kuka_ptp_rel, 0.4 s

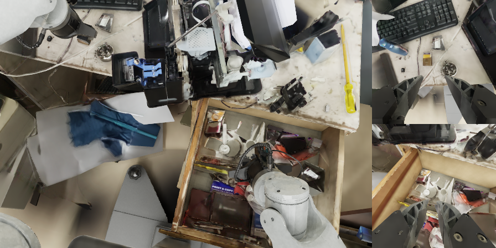R joints -110 -48 69 -133 60 52 -39, 313 -142 0, 53 19 -83, 32 -95 -2, 20. L joints -15 -28 32 -88 -123 51 32, 503 370 100, 30 8 -95, -8 -99 -11, 47. Camera 113 -19 786, 30 8 -95, 24 -97 0

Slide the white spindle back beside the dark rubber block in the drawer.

R: PTP_REL {A1 -12.03, A2 12.72, A3 13.31, A4 -8.38, A5 6.98, A6 -5.81, A7 2.70}
R: GRIP(19.6)
L: GRIP(48.0)
